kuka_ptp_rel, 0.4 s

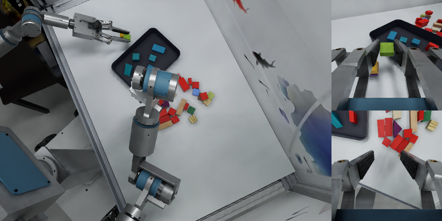R joints 161 -103 -110 -60 19 129 21, 455 -96 165, 0 0 -100, 17 -99 0, 55. L joints -93 -80 106 -107 -39 54 30, 603 201 89, 62 -61 -50, -70 -71 1, 28. Camera 379 -265 1096, 11 12 -99, 70 -71 0

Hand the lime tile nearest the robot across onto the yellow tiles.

R: GRIP(56.8)
L: PTP_REL {A1 0.22, A2 1.75, A3 -2.03, A4 0.91, A5 -1.49, A6 -1.24, A7 0.66}
L: GRIP(0.0)
